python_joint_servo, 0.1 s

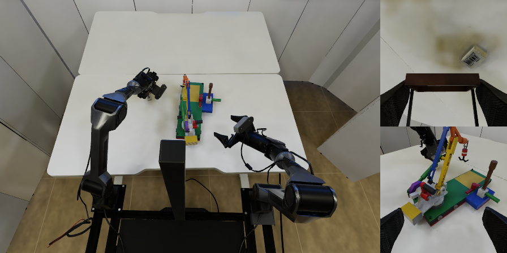R joints -3 67 -17 -78 -47 48, 250 -160 200, 61 70 -37, 75 -66 0, 99. L joints -17 128 -96 28 33 83, 544 205 71, 54 10 -84, -75 52 -42, 82. Camera -198 -17 968, 50 0 -87, 3 -100 2
right.servo_j([-0.060, 1.167, -0.295, -1.368, -0.820, 0.839])
right.gripper.move(0.099)
left.servo_j([-0.305, 2.242, -1.684, 0.497, 0.581, 1.450])
left.gripper.move(0.082)

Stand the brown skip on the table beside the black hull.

right.gripper.move(0.100)
left.servo_j([-0.287, 2.210, -1.697, 0.352, 0.624, 1.289])
left.gripper.move(0.070)
